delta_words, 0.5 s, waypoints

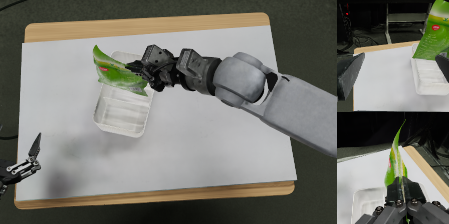R -94 858 393, -77 54 34, 30 -16 94, 6. L -321 837 231, 21 31 93, 98 -2 -21, 88. Camera 1135, 0 95 31, 100 0 0

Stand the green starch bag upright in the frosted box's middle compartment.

R right 3 down 62 tipnear 1 close 6
